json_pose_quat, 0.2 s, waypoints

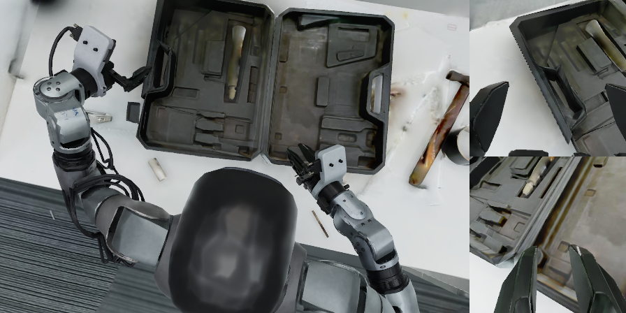R 208 -72 94, 59 66 -47, 58 -75 -32, 23. L 286 286 163, 75 -30 -59, -36 -93 2, 82. Camera 95 22 797, 10 3 -99, 27 -96 -1
{"right": {"position": [0.208, -0.072, 0.094], "rotation": [0.294, -0.832, -0.200, -0.425], "gripper": 0.023}, "left": {"position": [0.286, 0.286, 0.163], "rotation": [0.090, 0.877, -0.157, 0.446], "gripper": 0.082}}

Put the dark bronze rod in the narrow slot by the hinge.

{"right": {"position": [0.170, -0.106, 0.091], "rotation": [0.267, -0.829, -0.248, -0.425]}}
